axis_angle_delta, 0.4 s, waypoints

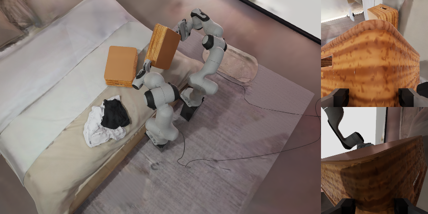R -480 130 737, -30 94 -17, 4 -16 -99, 45. L -510 546 743, -10 -99 -8, 29 4 -96, 58. Camera 184 -469 2010, -24 26 -94, 74 67 0

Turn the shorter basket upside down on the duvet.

right position: 1.2 3.3 0.7; rotation: -0.01 -0.94 0.33 18.3; gripper: 4.3
left position: -0.2 -3.2 -0.1; rotation: 0.18 -0.97 -0.19 19.3; gripper: 5.6
